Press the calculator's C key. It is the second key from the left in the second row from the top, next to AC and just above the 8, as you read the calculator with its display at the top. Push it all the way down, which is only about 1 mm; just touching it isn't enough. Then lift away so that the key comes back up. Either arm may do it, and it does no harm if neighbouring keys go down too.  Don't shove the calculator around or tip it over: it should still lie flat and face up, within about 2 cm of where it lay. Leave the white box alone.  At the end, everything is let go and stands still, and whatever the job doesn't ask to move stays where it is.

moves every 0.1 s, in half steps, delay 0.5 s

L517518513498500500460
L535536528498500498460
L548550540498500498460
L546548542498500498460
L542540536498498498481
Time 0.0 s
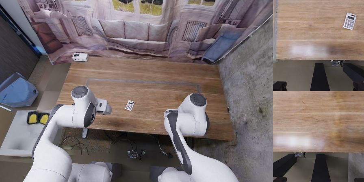C562 R558711311500600500600500493077e551627195 L433710320500600501600500493079e427627204

L544542536498498496500
L546546536
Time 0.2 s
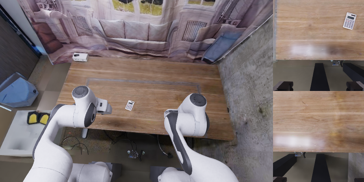C562 R558711311500600500600500493077e551627195 L435712321500600500600500493052e427626206

L544546536498500496500
L544546536
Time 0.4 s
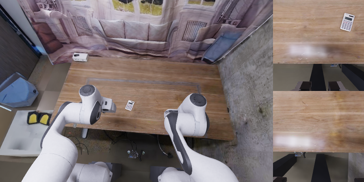C562 R558711311500600500600500493077e551627195 L439718325501600499600499493010e427623214

L542546538496500498500
L542546536496498498500
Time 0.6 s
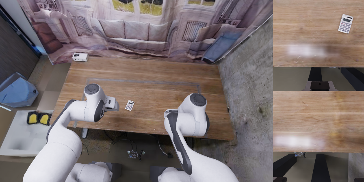C562 R558711311500600500600500493077e551627195 L444722329501600499600498493000e428622221

L544548536
L542546536498500496500
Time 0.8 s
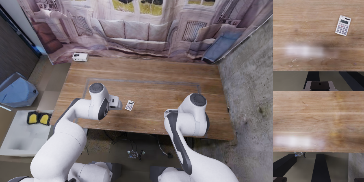C562 R558711311500600500600500493077e551627195 L448727332502600498600497493000e429620229

L542548534
L542548536498500496500
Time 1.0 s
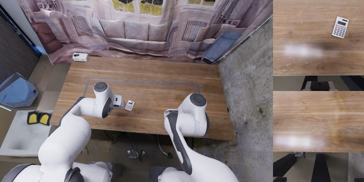C562 R558711311500600500600500493077e551627195 L452731335503600497600497493000e430620236

L542550534498498498500
L542550534496498498500
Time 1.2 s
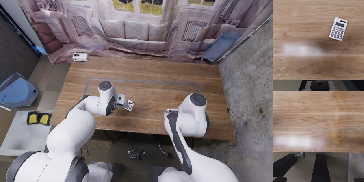C562 R558711311500600500600500493077e551627195 L456736339504600496600496494000e432620244

L540552534
L540552534498500498500
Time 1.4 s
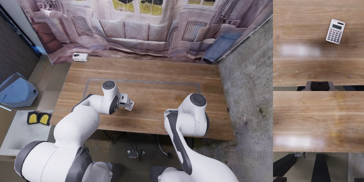C562 R558711311500600500600500493077e551627195 L460741342505600495600495493000e434622252

L537552532498500498500
L535554530498500496500
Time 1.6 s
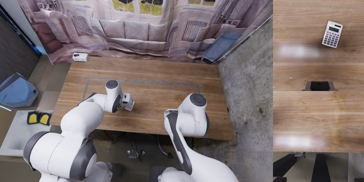C562 R558711311500600500600500493077e551627195 L466748346506600494600494494000e436624261

L533556531498498496500
L531554527
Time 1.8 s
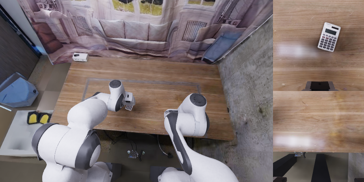C562 R558711311500600500600500493077e551627195 L469752349506600493600493494000e437626266

L521534519
L515526511498500500500
